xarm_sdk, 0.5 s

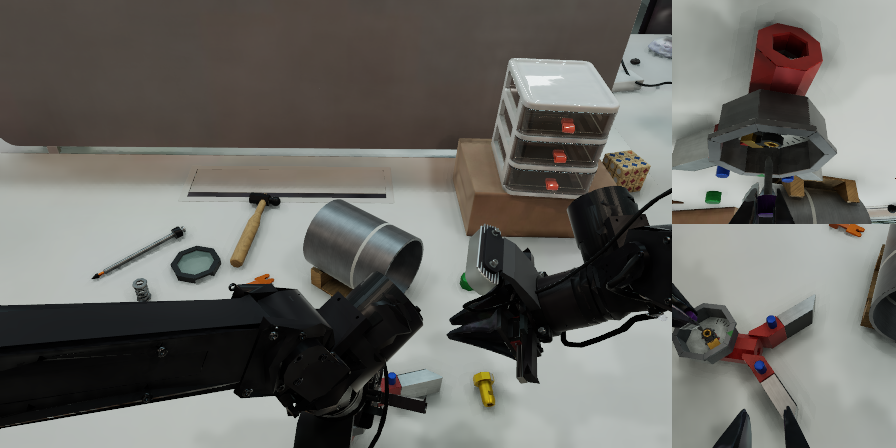R 355 -137 131, 22 77 -60, 96 -27 0, 18. L 303 -9 86, 48 -13 -87, 26 97 0, 9. Camera -43 1 606, 77 0 -63, 0 -100 0
right.set_servo_cartesian([355.4, -136.6, 130.7, 179.9, -53.2, 74.6])
right.set_gripper_position(175)
left.set_servo_cartesian([302.6, -9.1, 86.3, -179.8, 29.8, 165.0])
left.set_gripper_position(88)

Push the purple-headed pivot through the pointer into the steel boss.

right.set_servo_cartesian([355.3, -136.7, 130.5, 179.9, -53.2, 74.6])
right.set_gripper_position(170)
left.set_servo_cartesian([303.8, -9.0, 82.1, -179.9, 30.4, 165.0])
left.set_gripper_position(0)
